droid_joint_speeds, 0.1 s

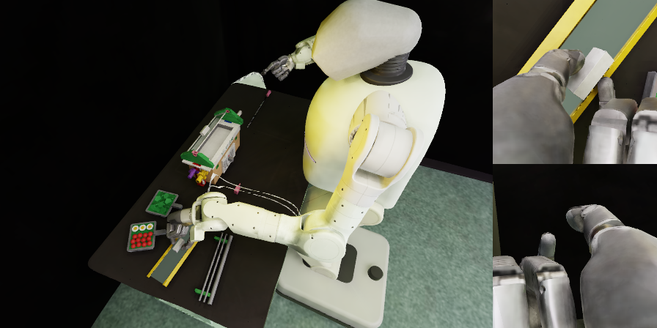R joints 70 -81 -7 71 7 38 -1, 443 -420 216, 36 92 14, -51 7 86, 24, tips -31 -80 198, -27 -108 197, -15 -76 100, 4 -80 92, 22 -87 79. L joints 16 -23 92 83 133 21 29, 485 431 19, 9 64 -76, 99 -14 -1, 27, tips -33 87 194, -32 122 194, -12 79 98, 5 80 91, 24 86 80. Camera 148 690 863, 22 -61 -76, -94 -34 0

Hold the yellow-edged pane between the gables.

[0.00, 0.00, 0.00, 0.00, 0.00, 0.00, 0.00, 0.72, 0.000, 0.000, 0.000, 0.000, 0.000, 0.000, 0.000, 0.000, 0.000, 0.000, 0.000, 0.000, 0.000, 0.000, 0.000, 0.02, 0.02, -0.03, -0.05, -0.01, 0.00, -0.02, 0.82, 0.009, 0.017, -0.009, 0.007, -0.024, -0.010, 0.000, 0.000, 0.000, 0.000, 0.000, 0.000, 0.000, 0.000, 0.000]
